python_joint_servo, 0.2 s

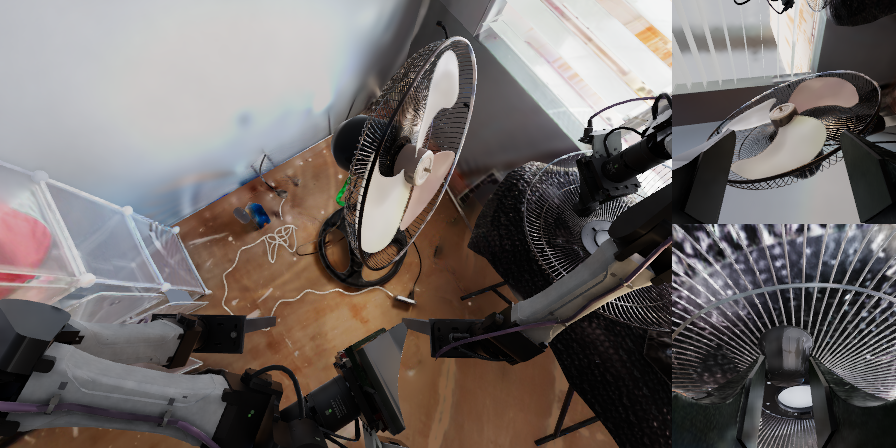R joints -38 131 106 -64 2 -48, 313 -594 33, 0 -4 -100, 18 -98 3, 35. L joints -109 80 44 20 -47 76, 18 -82 241, 47 -86 -18, -12 14 -98, 87. Camera 57 -9 726, 27 2 -96, 2 -100 -2
right.servo_j([-0.664, 2.284, 1.842, -1.108, 0.029, -0.842])
right.gripper.move(0.035)
left.servo_j([-1.909, 1.399, 0.775, 0.352, -0.822, 1.335])
left.gripper.move(0.087)

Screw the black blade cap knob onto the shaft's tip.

right.servo_j([-0.663, 2.262, 1.888, -1.181, 0.027, -0.840])
right.gripper.move(0.000)
